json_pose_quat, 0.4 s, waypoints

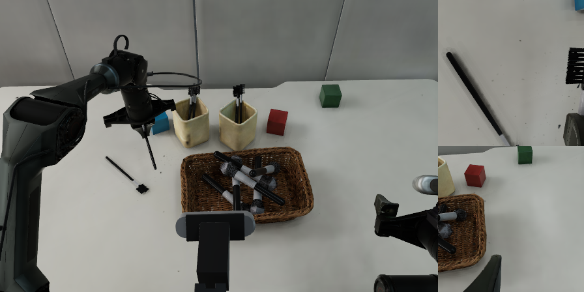R 108 -320 288, 86 -4 -51, -7 -100 -5, 101. L 454 164 109, 14 0 -99, 29 -96 4, 4. Camera -240 -1 834, 66 -2 -75, -3 -100 0
{"right": {"position": [0.108, -0.320, 0.288], "rotation": [0.003, -0.866, 0.045, -0.497], "gripper": 0.101}, "left": {"position": [0.454, 0.164, 0.109], "rotation": [0.009, 0.987, 0.146, 0.072], "gripper": 0.004}}

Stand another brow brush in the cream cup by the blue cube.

{"left": {"position": [0.478, 0.130, 0.167], "rotation": [0.061, 0.954, 0.012, 0.293], "gripper": 0.000}}
